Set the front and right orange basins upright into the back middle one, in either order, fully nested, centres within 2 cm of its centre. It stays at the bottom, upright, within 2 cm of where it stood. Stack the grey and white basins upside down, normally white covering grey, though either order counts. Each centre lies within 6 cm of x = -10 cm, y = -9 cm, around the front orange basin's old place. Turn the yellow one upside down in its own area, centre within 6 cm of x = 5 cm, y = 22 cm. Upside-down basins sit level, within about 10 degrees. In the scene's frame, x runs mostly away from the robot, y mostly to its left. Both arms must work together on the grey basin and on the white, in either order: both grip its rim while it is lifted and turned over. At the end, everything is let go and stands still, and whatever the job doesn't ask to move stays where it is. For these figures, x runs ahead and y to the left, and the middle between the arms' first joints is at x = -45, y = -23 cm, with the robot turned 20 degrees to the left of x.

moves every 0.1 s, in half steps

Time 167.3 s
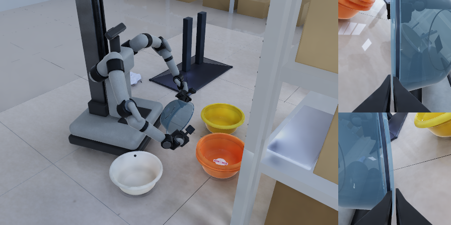C534 R519791622514519597570567477004e447717574 L522788681487519403427432496003e483701747

R494526479496512536496 L501524474506484534498
R491526482495512538496 L501524474508484535498
R491526482492514537496 L501524474508486535498
R491524482493514534496 L499524475510488535497
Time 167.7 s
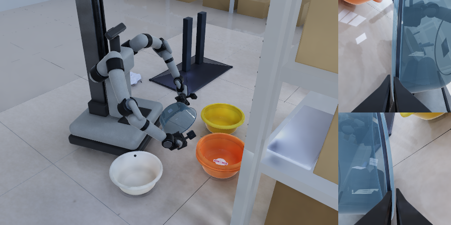C534 R518794618517525595548582470005e448715574 L521793678491522403448416486004e484703745

R489524481493512534496 L500524477512488534497
R487526481492514537496 L500526477514488533497
R488526485490514538496 L503526480516488533497
R487530488490514531496 L503528484518490527497
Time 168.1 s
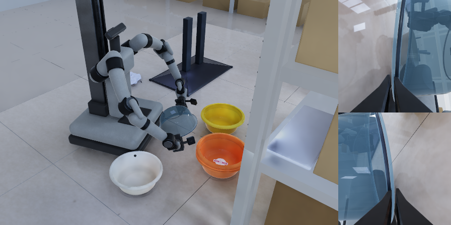C534 R516798615519533592523590463005e449714574 L519798675492528405472407475005e486705743

R489532487489512527496 L505528483519490523496
R488530490490510525496 L502526482518492519496
R490534491491508516496 L503528484513496512496
R492536495491506510495 L505528485510498505495
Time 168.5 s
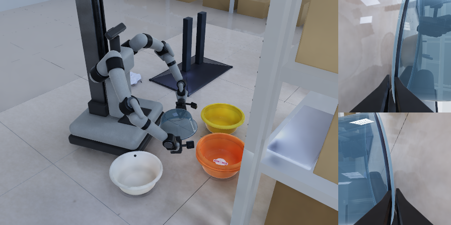C534 R515802612521540589509590457005e450714575 L519803673492537407484408465006e488707740

R487542494490506508495 L504530488511498502495
R485544495493504509495 L502530489512498504495
R485546495493504509495 L500532487510498505495
R485544495492504507495 L500534487510498505495
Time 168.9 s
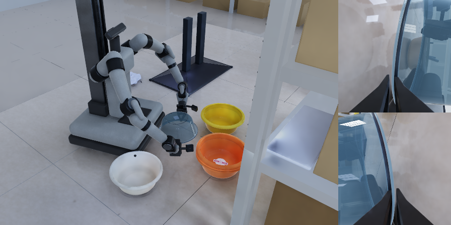C534 R514808611523544587503589454006e451716577 L520809671492542410486410459007e489709738

R486542497490504508495 L498534488510498505495
R486542497492504507495 L498530490510498503495
R490540497491504505495 L501530491509498501495
R491542499491502503495 L502532493508500499495
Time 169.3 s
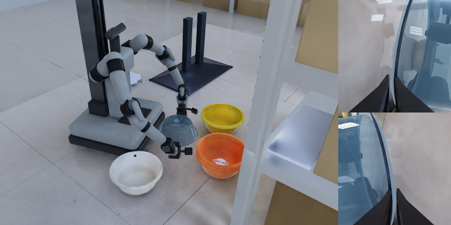C534 R514813610525548584499587451006e451719578 L521814670493546412488412455007e489713736

R490544502490500502495 L502534493508500499495
R490542502490500502495 L502530493510500498495
R490540502490500502495 L500528494509500497495
R490534502492500501495 L500522494506502498494
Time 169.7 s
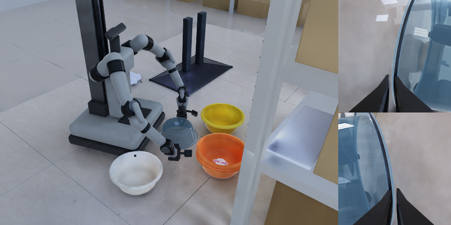C534 R514818610527551582498585447006e451721580 L521819671494550414488414451007e489716734

R492530501494500500495 L502520493506502498494
R491530499494500502495 L502520493506502498494
R492530501492498503495 L501518491
R492528503494498502495 L500518494506502500494
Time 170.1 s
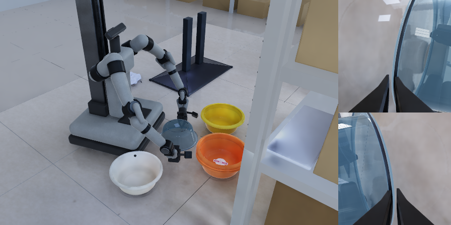C534 R514822610527553580498584445006e452723581 L522823670494552415487415449007e490718732

R492526503494498500495 L499516496
R491524503 L501514496
R491522503 L498516494504500499494
R491524503494498502494 L498514494506500498494
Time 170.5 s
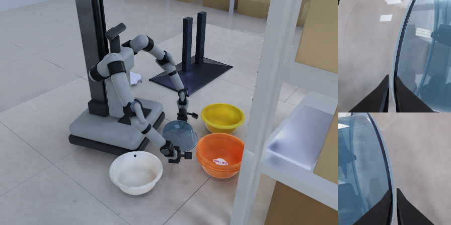C534 R514824610528554579498583444006e453724583 L522825670494553416487416448007e490720730

R492522503 L499514496
R492520503 L500514494
R492520501494498502494 L500514494
R493520505 L500514494504502499494
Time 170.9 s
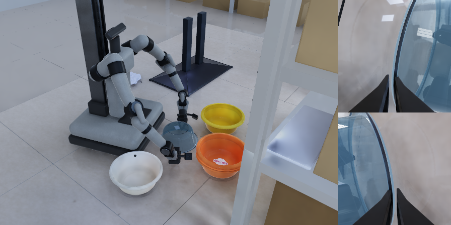C534 R515826610528556578498582443007e454725584 L522826670494555416487417446007e490721730

R493520505496498499494 L500512494
R493520505 L499512496506502498494
R492520507496498501494 L498514494
R491522503 L501514496
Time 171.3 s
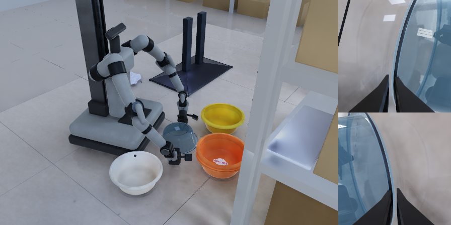C534 R515828609529557577498581441007e455726586 L523829670494556417486418445007e490722728

R491516503 L499510496
R491512505 L496506495
R491510505 L496504495
R491510505 L496504495
R491512503 L498502494
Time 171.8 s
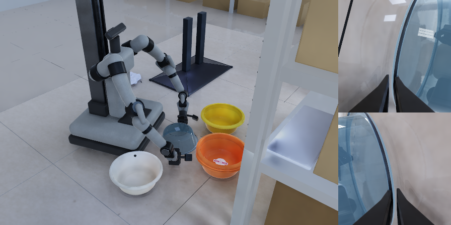C534 R515829609529557577498581441007e455726586 L523829670494556418486418445007e490722728

R491510503 L499502496
R492508503 L499502496
R495504504 L501500496
R497504503
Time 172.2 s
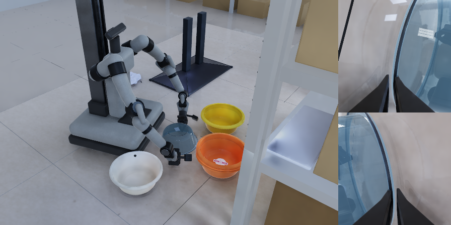C534 R514829610528558577498580440007e455726587 L522830670494557418485418444007e490723728

R496502501
R496502501
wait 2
R501500502500502500521 L502500499500500500521
R501500502500502500521 L500500500500500500521
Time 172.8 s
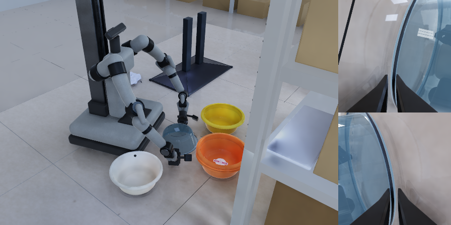C534 R514830610528558576498580440017e455726587 L523830670494558418485419444017e490723728

R498500501500500500517 L499498496500500500517
hold
hold
hold
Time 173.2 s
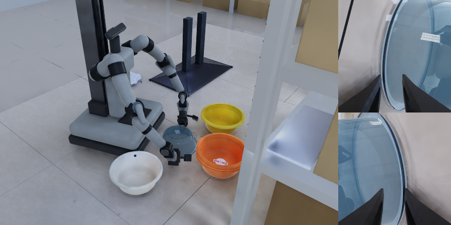C534 R514830610528558576497580440026e455726586 L523830670494558419485419443027e490722728

hold
R497496492 L495496510
R494492483 L492492520
R493492479 L491494529
R490450484 L480460528
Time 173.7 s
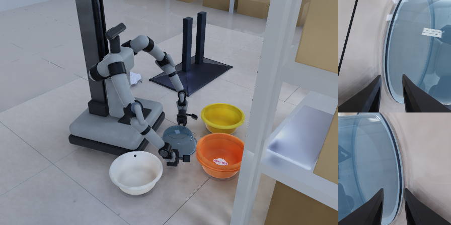C534 R512828608528558577497580441026e452724583 L520828672494557418485419444027e489720731

R492404495 L469424520
R489382476 L499414503496496489500
R482388456496502499500 L541420490493490475500
R472394457 L547430470491490469500
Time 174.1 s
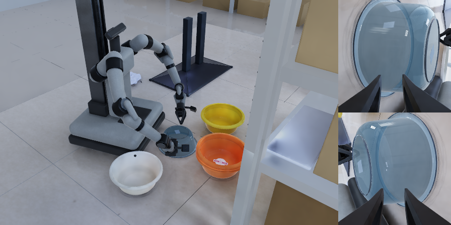C534 R509806607528556578498581442026e441711569 L521812670503553415479418447027e487709741

R471394468 L542434457490490472500
R488434479 L527460473493494481500
R500476483 L516480492497496491500
R500502494 L510492503501498496500
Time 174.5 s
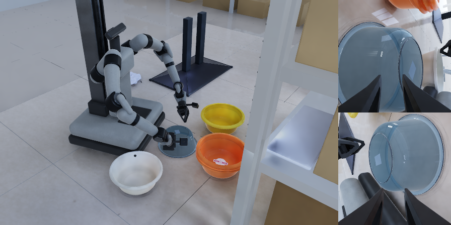C534 R507794604529557577499581441026e436702564 L526804664512548413471418451027e486706742

R497504499 L506492500501498496500
L506490494500498494500
L509492495
L506494500501498496500
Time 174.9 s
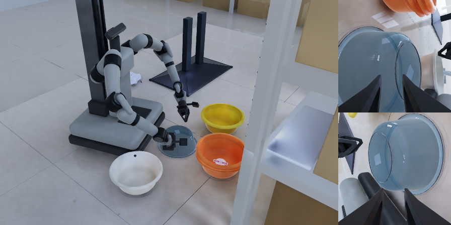C534 R506795604528557577499580441026e436702564 L527802663514547413469418451027e486706743

L506494500
L506492498499498496500
L506494498
L508492497501498496500
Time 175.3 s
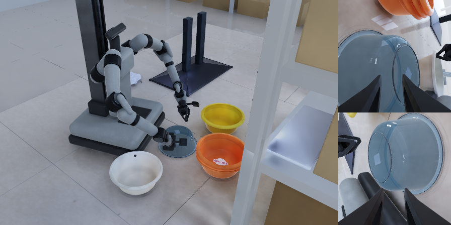C534 R506795604528557577498580440026e436702564 L528801662516546412468418452027e486706743

L508494499
L508492497499500496500
L508492499499498496500
L508492497498498494500
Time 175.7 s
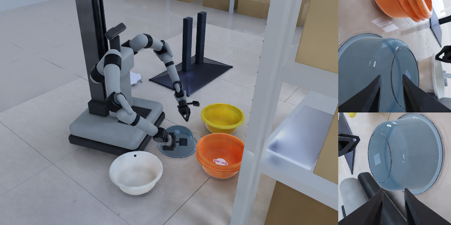C534 R506795604528557577498580440026e436702564 L529800661517545412467419452027e486706743

L505492496
L504494499
hold
hold
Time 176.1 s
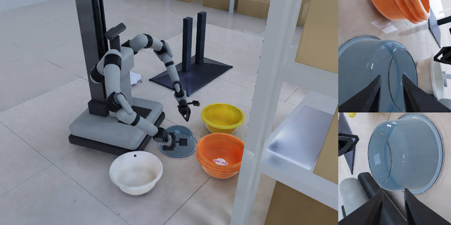C534 R506795604528557577498580440026e436702564 L530799661518544412466419453027e486706743

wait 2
L504498494499498498500e500504500
L512494468492492495500e499522496
L525486434482482492500e497546491
L528482407474472492500e492572484
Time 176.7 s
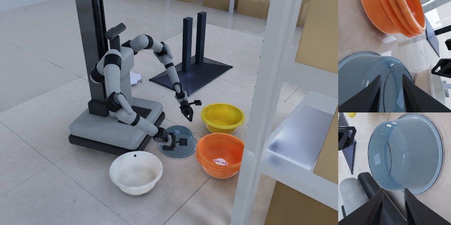C534 R506795604528557577498580440026e436702564 L536795654529536411465418455027e485711742

L531476397467460497500e484592478
L545470414464448500500e472604474
L555470446463436505500e456610473
L557480488464424511500e440612470
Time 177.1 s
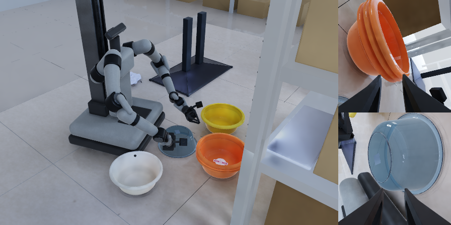C534 R506795604528558577498580440026e436702564 L549787640564514425479409465027e479730737

L553500534464418519500e427610469
L539522578468414529500e414600469
L520544614472412534500e408588469
L494560630474418535500e406574470
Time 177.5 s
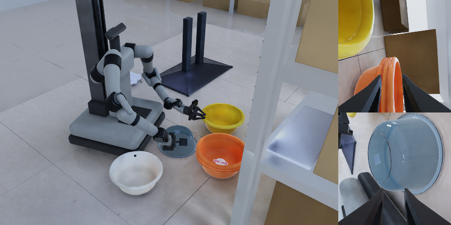C534 R506795604528558577498580440026e436702564 L559789659595516473512402482027e464748732

L471572632479426535500e411558472
L458570619484436531500e421544475
L456556590488452526500e439530479
L468536552491472516500e462518488
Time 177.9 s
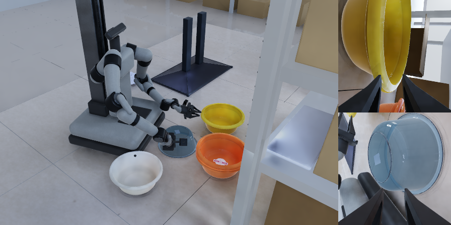C534 R506795604528558577498580440026e436702564 L553800681594533509533406501027e451756728

L483518519494488506500e481508494
L493506505
hold
hold
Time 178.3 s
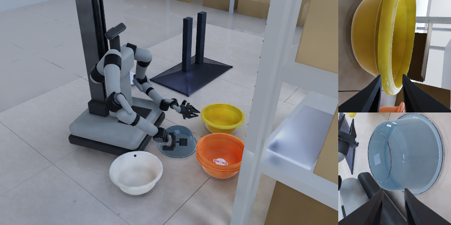C534 R506795604528558577498580440026e436702564 L552801682593535511535406504027e449757727

L499504503
L499504503
hold
hold
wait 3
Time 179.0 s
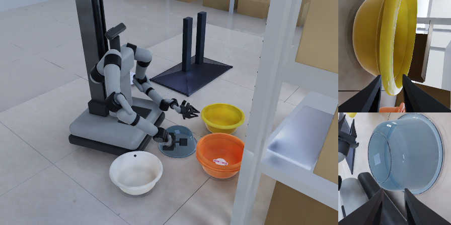C534 R506795604528558577498580440026e436702564 L551801682593535511535406504027e449757727

L515506501500500500518
L526510501500500500518
L530510500502502499511
L530498495
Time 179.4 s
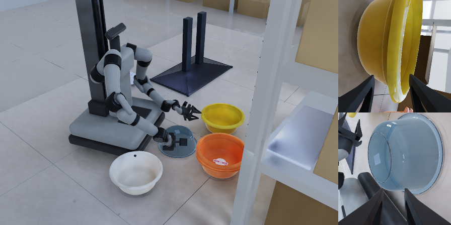C534 R506795604528558577498580440026e436702564 L554805684592537512537407504045e450758725

L526498495
L520502497
L518500496
L516496496
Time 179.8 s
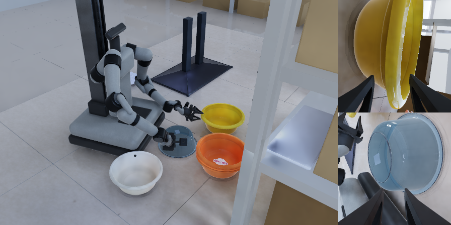C534 R506795604528558577498580440026e436702564 L557806684592537512537407504045e452758724

L515496495
L516498496
L516498496
L511496496
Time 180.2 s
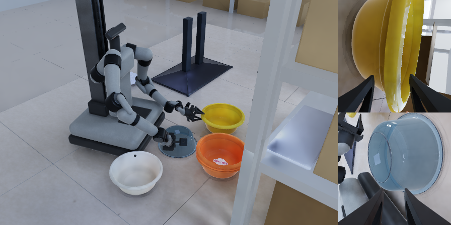C534 R506795604528558577498580440026e436702564 L559807684592537512537407504045e453758723

L508496497
L505496496
L505496496
L505496496
L505494496
L504496499
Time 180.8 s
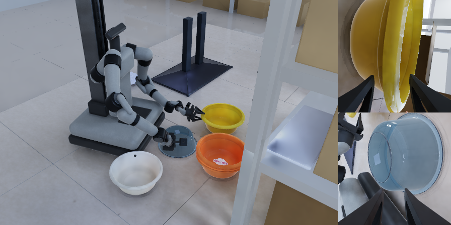C534 R506795604528558577498580440026e436702564 L559806683592536512536407504045e454758723

L502498499
L502498499
hold
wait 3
L500500500500500500460
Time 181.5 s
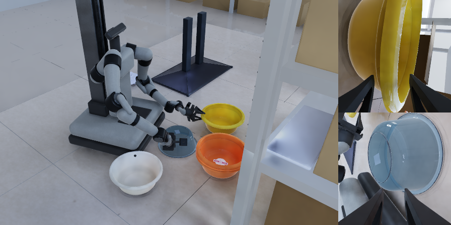C534 R506795604528558577498580440026e436702564 L560806683593536512536407504038e454758723

L500500500500500500460
L500500500500500500470
L498504501499500503491
L494510500499500504492
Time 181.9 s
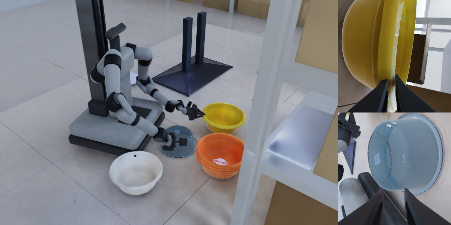C534 R506795604528558577498580440026e436702564 L562803683594533512533406504009e455757723

L492512501499500504493
L492512501499500504493
L500480506500508489493
L507448512501514474493
L513428523506522468493
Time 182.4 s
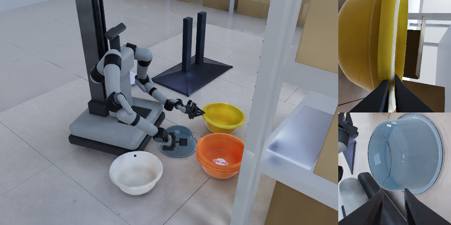C534 R506795604528558577498580440026e436702564 L561799684596526505526404502006e452756727

L515420529509526471494
L515430529521526475500e492470560
L508450523530524483500e501470551
L504460511534522483500
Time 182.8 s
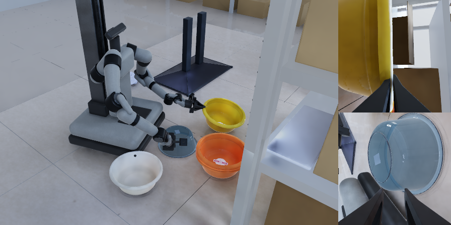C534 R506795604528558577498580440026e436702564 L562792689598517493516402487003e450752737

L504462511536522483500
L508462510536522483498
L507462508534522483498
L510460505534522481498
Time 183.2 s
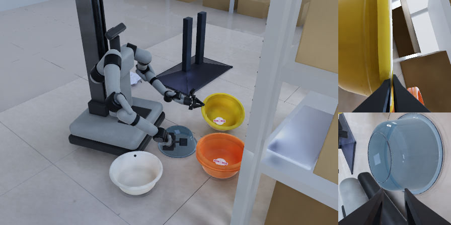C534 R506795604528558577498580440026e436702564 L561789694597515482506409459003e453744746

L510460503536522481498
L509462501536522481498
L505466502536522481498
L504470501536522481498
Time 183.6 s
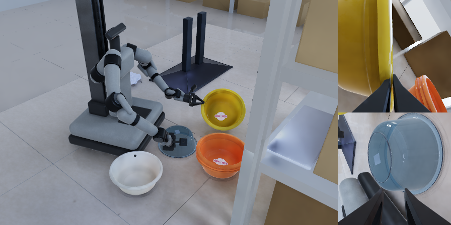C534 R506795604528558577498580440026e436702564 L561786695595512472492422438003e456737751

L504470499536520481498
L506472494521514486498
L507476491505508492498
L509476488499504492498
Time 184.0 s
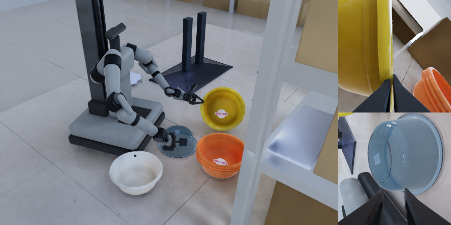C534 R506795604528558577498580440026e436702564 L560786696594513468486431429003e458734753

L509476488499504492498
L508478487499504492498
L509478488499506492498
L505482492498504494498
L502488493
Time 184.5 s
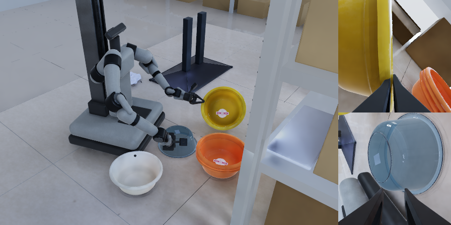C534 R506795604528558577498580440026e436702564 L561784695594511467483431430003e459734753

L501494496
L501494497
L502496499
hold
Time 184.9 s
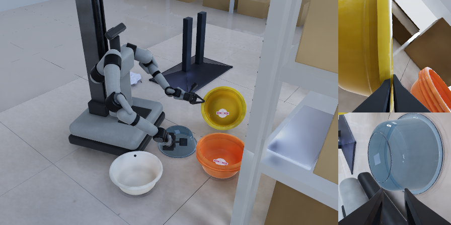C534 R506795604528558577498580440026e436702564 L561784695594510466482431430003e459733753

hold
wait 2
R492502490495496493519 L499498503511504496498
R485506482491492486519 L499496503521508493498
R480506480491492486510 L500496506524510491498
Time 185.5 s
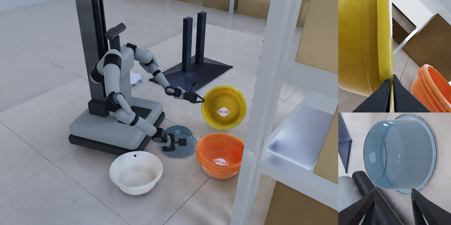C534 R505796601529560575504577437044e434701563 L561782694592508462475437426003e460732754

R477504483491490486500 L499502509524508491498
R476502487492488484500 L498508511527508492498
R473500489492486484500 L499508509527510492498
R474498486492486484500 L502504510526510491498
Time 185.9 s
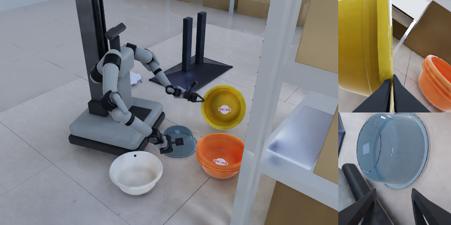C534 R501797597530562573517571432044e430699562 L560782695590508457465452419003e461729755

R472498487492484484500 L501504508526510491498
R474494488494484483500 L501506508526510491498
R473494489494484483500 L501506508526508491498
R473494489492484484500 L503506509526508491498
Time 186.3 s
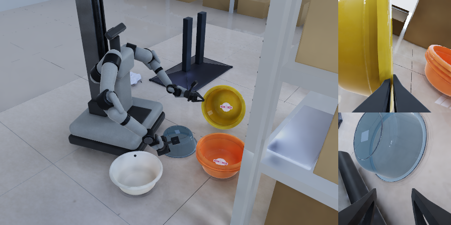C534 R496798594530563572531564430044e426696561 L560782695587509451456470416003e463727756

R473494489492484484500 L503506508526508491498
R473492491493482486500 L503504508528510490498
R474492488493482486500 L503506509528508490498
R474492488492482484500 L503506509526508489498
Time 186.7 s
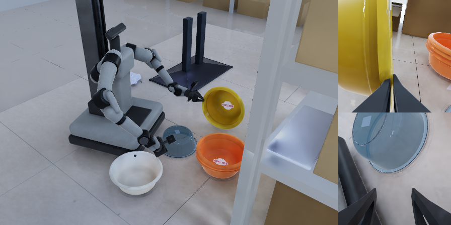C534 R491798591528565571545556431044e423694560 L560782695583512446447489416003e464725756

R476492485490484484500 L505506509526508489498
R474492486491484486500 L505506507526508491498
R477492485491484486500 L505504509526506489498
R477492485490484484500 L507504508525506487498
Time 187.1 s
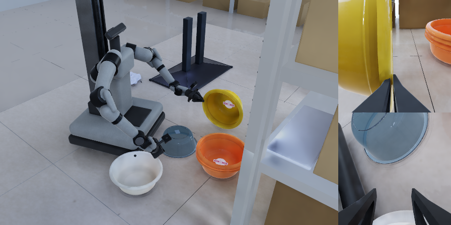C534 R486797588528567568557545432044e419692560 L560783694579515441440507420003e465724756

R478492487489482487500 L507508508526508489498
R477492485489482487500 L509504507526508489498
R481490481489484487500 L510502505525508487498
R479492482489484487500 L513502506527506486498
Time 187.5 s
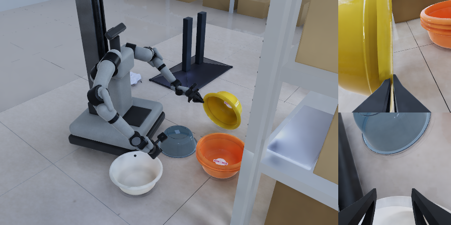C534 R482797584526571566568535435044e417690559 L560785694575520437434525429003e466723756

R477494483489484487500 L516504509525506487498
R481494481487484488500 L515504507524506485498e493514498
R480494480487486488500 L514506503524506485498e492518496
R480492480487486488500 L506514498524508489498
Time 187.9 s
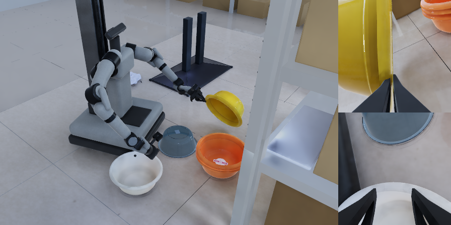C534 R478797580525574562577524441044e414688559 L563784695574523437434545439003e466724756

R478494480488484490500 L502518495523508492498
R478494480488484490500 L508512499524508489498
R482494479488484490500 L510510498525508487498
R479494476486484490500 L509510497524506485498e494520494
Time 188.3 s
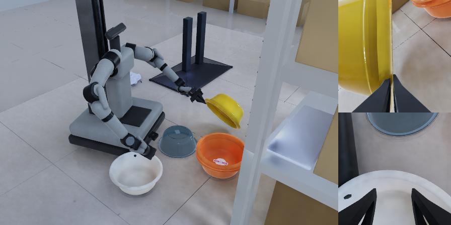C534 R474796577524577559585514448044e413686559 L564787693571529436434559454003e467725755

R479496476488486491500 L509510497521504488498e491522493
R478496474488486491500 L509512495519504489498
R476496475487486492500 L504518492522506490498
R477496478487486494500 L507514495521504488498
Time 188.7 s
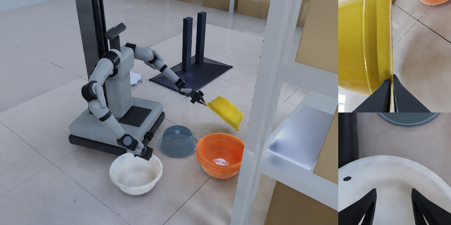C534 R469796573522581555590505456044e411684560 L565790692570533437437570467003e466728753

R479496478489486493500 L511510496523504487498
R479496478488486491500 L512512493523504487498
R475496477487486494500 L510512492521504488498e494522489
R473496478488486496500 L511512494521504486498e491524488
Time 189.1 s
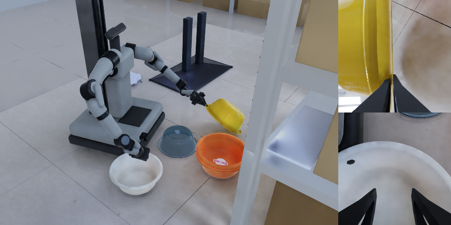C534 R465796569520584550594498465044e409683560 L566792690570538439442580483003e467730752

R477496478487486494500 L509514495521504486498
R477496478490486495500 L507516495521504488498
R475496479490486495500 L512510498520502484498
R475496477488486496500 L511508496519502482498
